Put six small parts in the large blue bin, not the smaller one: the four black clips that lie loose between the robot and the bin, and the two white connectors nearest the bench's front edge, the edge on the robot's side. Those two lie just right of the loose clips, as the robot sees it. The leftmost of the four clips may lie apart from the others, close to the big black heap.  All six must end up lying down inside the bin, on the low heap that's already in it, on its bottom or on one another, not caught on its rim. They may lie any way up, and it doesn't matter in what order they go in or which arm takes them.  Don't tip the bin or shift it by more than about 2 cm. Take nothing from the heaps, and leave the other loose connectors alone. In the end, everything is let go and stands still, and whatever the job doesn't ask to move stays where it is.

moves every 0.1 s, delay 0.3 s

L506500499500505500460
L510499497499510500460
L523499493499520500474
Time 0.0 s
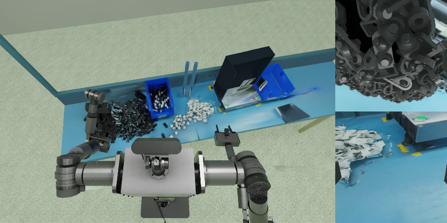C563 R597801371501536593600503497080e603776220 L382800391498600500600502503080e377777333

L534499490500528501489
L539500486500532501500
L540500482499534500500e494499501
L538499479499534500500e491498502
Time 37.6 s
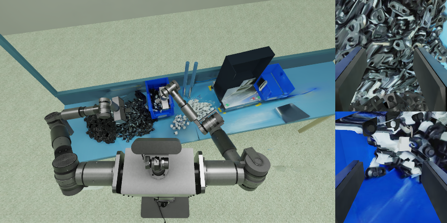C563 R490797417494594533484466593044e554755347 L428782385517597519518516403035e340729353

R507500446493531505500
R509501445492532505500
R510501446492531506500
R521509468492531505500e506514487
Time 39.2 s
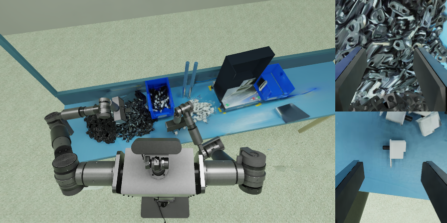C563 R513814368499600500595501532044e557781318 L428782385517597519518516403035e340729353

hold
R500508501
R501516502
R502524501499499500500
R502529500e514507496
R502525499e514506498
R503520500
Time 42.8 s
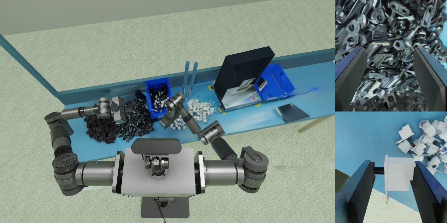C563 R501796376501600509565493576027e557767338 L428782385517597519518516403035e340729353

R492507563507469496490
R493515561506469496490
R495526548504475496490e493491503
R496534538504482497490e489498497
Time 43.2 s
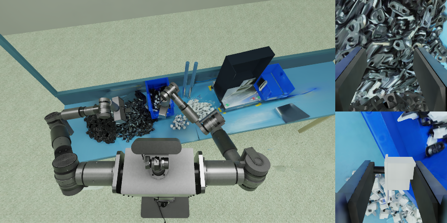C563 R493796402499598520519481596027e556754349 L428782385517597519518516403035e340729353

R495535521501492499490
R498530513
R499520507
R499512503
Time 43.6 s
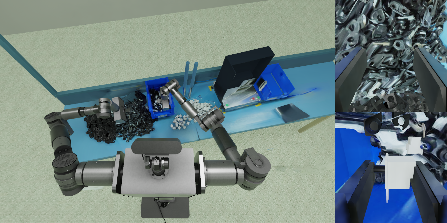C563 R490807422495597526484474595027e554749352 L428782385517597519518516403035e340729353

R499506502
Re496502496
Re497503497
R498500497
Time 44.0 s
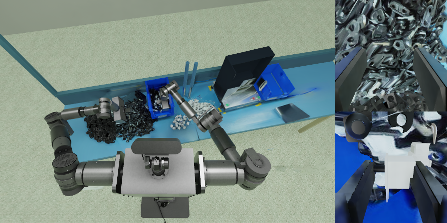C563 R490816425496597525484474595027e552749351 L428782385517597519518516403035e340729353

hold
hold
hold
hold
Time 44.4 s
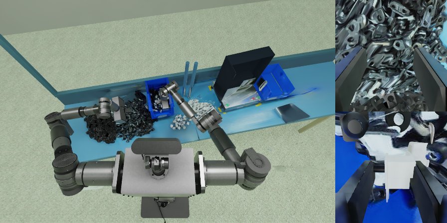C563 R490815425496597526484474595027e551749350 L428782385517597519518516403035e340729353

R500500500500500500520
R500500500500500500520
R500500500500500500512
hold
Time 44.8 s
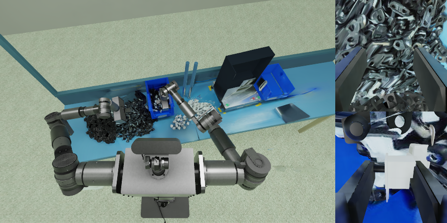C563 R490815425496597526484474595030e551749350 L428782385517597519518516403035e340729353

hold
hold
R501493497
R501486493
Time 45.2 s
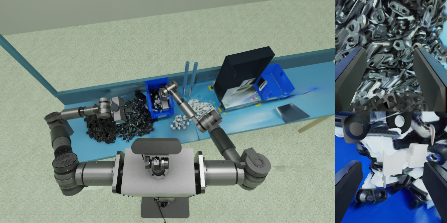C563 R490815425496597526484474595046e551749350 L428782385517597519518516403035e340729353

R502470488
R504457482
R506451483
R507450485e501498502
R506457491e497496501
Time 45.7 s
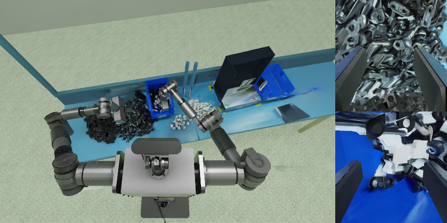C563 R490806420496597525484475595046e553750350 L428782385517597519518516403035e340729353

R503465492
R503477496
R502485500
R501493500
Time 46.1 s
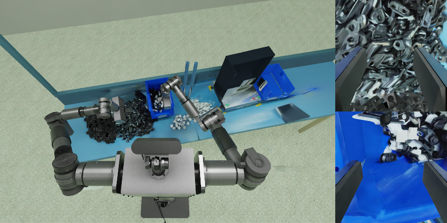C563 R494787414496597525484475595046e554749352 L428782385517597519518516403035e340729353

R500498501e497502498
Re497503497
hold
hold
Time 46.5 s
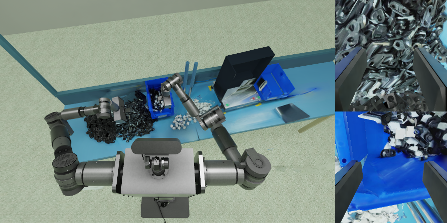C563 R494782413496597526484474595046e554747353 L428782385517597519518516403035e340729353

hold
hold
hold
hold
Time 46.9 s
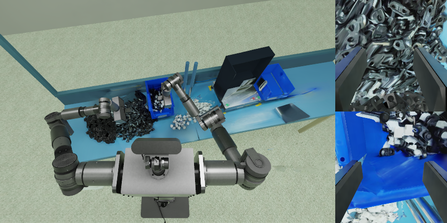C563 R494782413496597526484474595046e554747352 L428782385517597519518516403035e340729353

hold
hold
hold
hold
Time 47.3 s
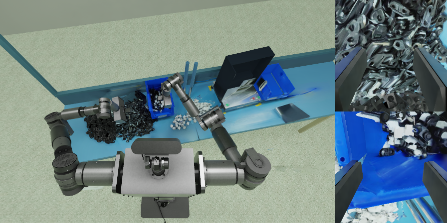C563 R494782413496597526484474595046e554747352 L428782385517597519518516403035e340729353

hold
hold
hold
hold
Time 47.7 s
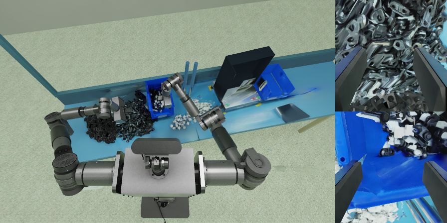C563 R494782413496597526484474595046e554747352 L428782385517597519518516403035e340729353

done
